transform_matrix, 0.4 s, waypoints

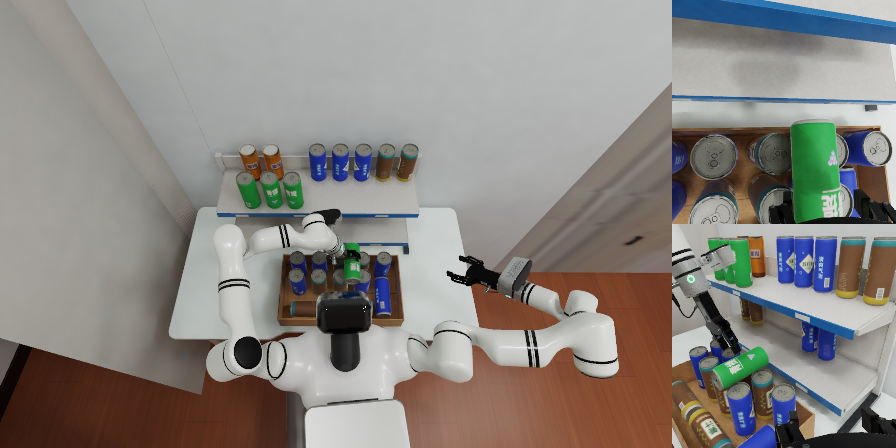R 270 -364 328, 61 61 -50, 71 -71 0, 62. L 356 -33 232, 17 -29 -94, -6 -96 28, 61. Camera -150 29 1319, 51 -2 -86, -5 -100 0
right matrix: 0.354 0.706 0.613 0.270 0.350 -0.708 0.613 -0.364 0.867 -0.003 -0.498 0.328; gripper: 0.062
left matrix: 0.984 -0.063 0.168 0.356 -0.012 -0.958 -0.287 -0.033 0.179 0.280 -0.943 0.232; gripper: 0.061

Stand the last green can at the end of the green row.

right matrix: 0.355 0.706 0.612 0.270 0.351 -0.708 0.613 -0.364 0.866 -0.002 -0.499 0.328
left matrix: 0.985 -0.061 0.162 0.365 -0.013 -0.959 -0.282 -0.052 0.172 0.276 -0.946 0.176; gripper: 0.062
